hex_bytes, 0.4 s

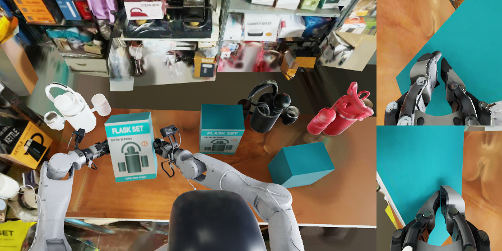R -156 1038 468, -75 34 57, 65 54 53, 0. L -353 1040 464, 57 53 62, 55 -81 19, 0. Camera 1210, 0 88 47, 100 0 0

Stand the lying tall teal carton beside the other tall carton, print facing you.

9D4A5A7F572BB3C3B0FFF940A00AAB5A59ADCA2FFF
